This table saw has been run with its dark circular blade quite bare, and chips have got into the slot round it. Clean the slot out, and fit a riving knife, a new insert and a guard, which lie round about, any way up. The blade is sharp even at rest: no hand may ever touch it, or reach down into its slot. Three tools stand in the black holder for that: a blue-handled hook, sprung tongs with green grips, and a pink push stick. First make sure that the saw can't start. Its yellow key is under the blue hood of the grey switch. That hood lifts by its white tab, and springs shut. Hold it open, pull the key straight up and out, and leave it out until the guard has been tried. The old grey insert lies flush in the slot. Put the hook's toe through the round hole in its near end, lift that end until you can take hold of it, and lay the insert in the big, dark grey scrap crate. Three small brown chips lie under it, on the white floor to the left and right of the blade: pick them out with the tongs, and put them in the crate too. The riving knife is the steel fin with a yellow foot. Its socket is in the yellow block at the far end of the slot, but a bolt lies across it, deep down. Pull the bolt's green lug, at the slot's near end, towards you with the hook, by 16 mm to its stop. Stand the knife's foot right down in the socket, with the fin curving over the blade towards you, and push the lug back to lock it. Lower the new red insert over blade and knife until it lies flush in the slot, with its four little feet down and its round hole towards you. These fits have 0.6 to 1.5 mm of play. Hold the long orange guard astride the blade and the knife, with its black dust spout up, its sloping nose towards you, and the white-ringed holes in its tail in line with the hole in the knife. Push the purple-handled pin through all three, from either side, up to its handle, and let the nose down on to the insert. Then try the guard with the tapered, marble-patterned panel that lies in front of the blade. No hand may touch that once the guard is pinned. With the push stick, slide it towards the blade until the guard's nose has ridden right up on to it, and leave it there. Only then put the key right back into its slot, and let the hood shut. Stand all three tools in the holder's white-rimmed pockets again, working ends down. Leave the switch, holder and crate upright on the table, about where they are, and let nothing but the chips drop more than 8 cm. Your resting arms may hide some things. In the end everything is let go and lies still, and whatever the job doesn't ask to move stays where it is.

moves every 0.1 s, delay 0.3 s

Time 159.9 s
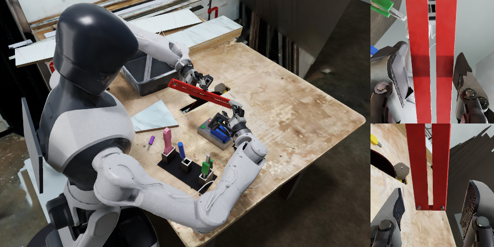C546 R545702472474492596553416508062e515699346 L518688471543519412550414506044e420642524

R490499493487510519491 L505521535522500502490
R490499494488510519491 L506525540525500503490
R491499494488511519494 L507525543527500503490
R490499494487511519500 L506527543527500503490
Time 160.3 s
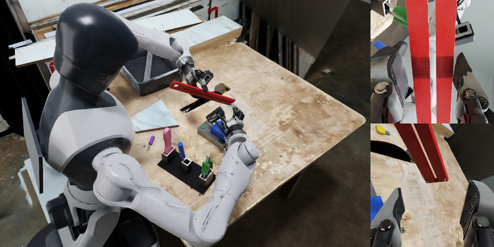C546 R545703468491506599575435511060e513697334 L518694479543536417552415490044e421639522

R491497495487510518500e499498496 L506527544527500503490
R491495496488510518500e501499501 L505527544527500504490
R491496497489511519500 L506526544527501503490
R490497497488510518500 L506526543527501503490e513500490
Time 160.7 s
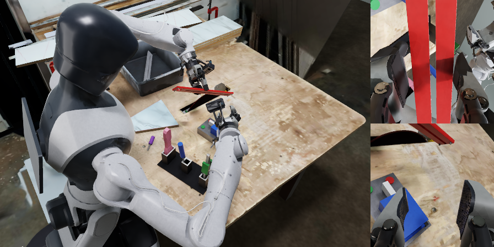C546 R543705466504525597592462506053e511694330 L520706496540566437556428459044e425635518

R492495498490508515500 L505527543527500503490e513502490
R493494499493507512500 L505527541526500503490
R494496500495505509500 L505527542526501504490
R495497500496503506500 L505527543526501504490
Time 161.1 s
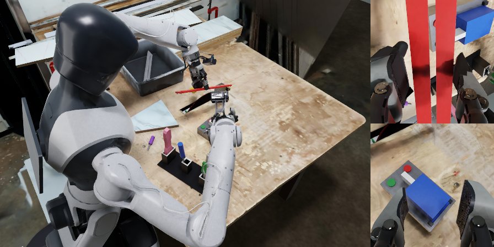C546 R541705463510545589599489495053e513693331 L522717514535588468558452434044e431634512

R497498501498501503500 L504525538524500504490
R498498501 L502522533521500503490
L502521524515501502490
L501521517510501502490
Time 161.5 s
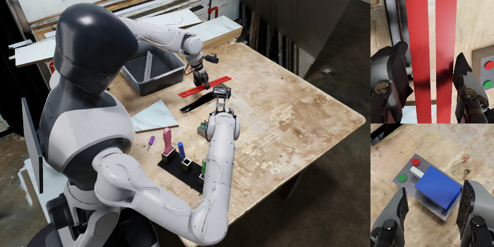C546 R539705463510553584599500488053e514691334 L524728532531595502560482422044e437636507

L500518509505500501490
L500513504
L500507502
L501502501
